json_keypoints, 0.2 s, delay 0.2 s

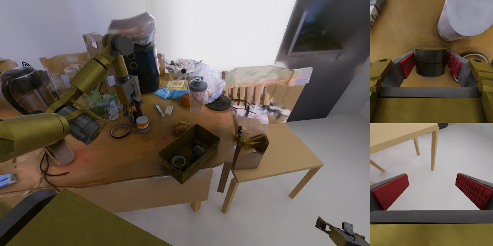R 553 -434 -235, 72 -4 -69, -1 -100 4, 83. L 560 505 25, 0 -10 -100, -100 -8 0, 56. Base. Head 24 42. Camera 53 23 578, 68 30 -66, 41 -91 0
{"right": {"points": [466.2, -429.8, -152.3, 553.5, -382.6, -237.2, 552.0, -485.5, -233.5]}, "left": {"points": [559.8, 517.3, 144.3, 522.6, 502.3, 25.0, 598.1, 508.6, 24.7]}, "base": [0.0, 0.0, 0.000], "head": [0.414, 0.731]}

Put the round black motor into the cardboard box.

{"right": {"points": [466.2, -429.8, -152.3, 553.5, -382.7, -237.2, 551.9, -485.6, -233.5]}, "left": {"points": [559.4, 518.1, 146.7, 527.3, 503.7, 27.5, 592.1, 509.0, 27.1]}, "head": [0.413, 0.731]}
